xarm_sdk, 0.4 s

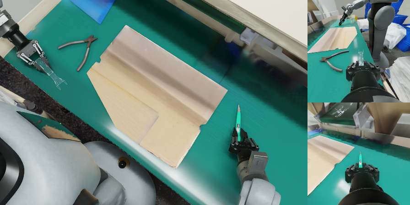R 460 -319 9, 66 39 -64, 51 -86 -1, 22. L 217 378 10, -9 -76 -64, -99 12 0, 24. Camera 116 -206 961, 24 19 -95, 61 -79 0
right.set_servo_cartesian([460.3, -319.2, 9.4, -179.5, -50.1, 30.3])
right.set_gripper_position(182)
left.set_servo_cartesian([217.1, 377.6, 9.7, -179.7, -49.9, -97.1])
left.set_gripper_position(199)

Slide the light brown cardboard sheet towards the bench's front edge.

right.set_servo_cartesian([459.2, -320.2, 18.2, -179.4, -50.1, 30.1])
right.set_gripper_position(449)
left.set_servo_cartesian([216.5, 377.6, 14.5, -179.9, -49.9, -96.9])
left.set_gripper_position(353)
